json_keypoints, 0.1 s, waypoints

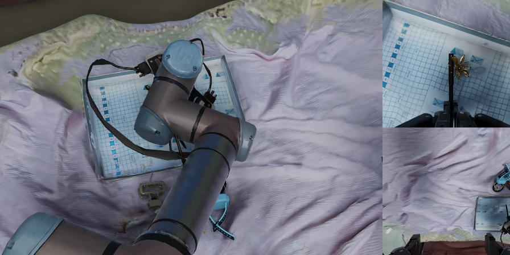R 375 -333 456, 48 2 -88, 0 100 2, 88. L 686 39 85, 9 14 -99, 35 -93 -10, 6. Camera 126 94 1396, 36 -8 -93, -21 -98 0
{"right": {"points": [317.5, -335.6, 560.8, 375.4, -387.1, 454.5, 375.5, -279.5, 457.0]}, "left": {"points": [674.9, 22.1, 202.9, 690.2, 26.9, 83.2, 681.2, 51.0, 85.8]}}

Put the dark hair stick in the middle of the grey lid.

{"left": {"points": [676.6, 23.3, 181.4, 693.2, 27.5, 62.3, 689.6, 47.1, 64.1]}}
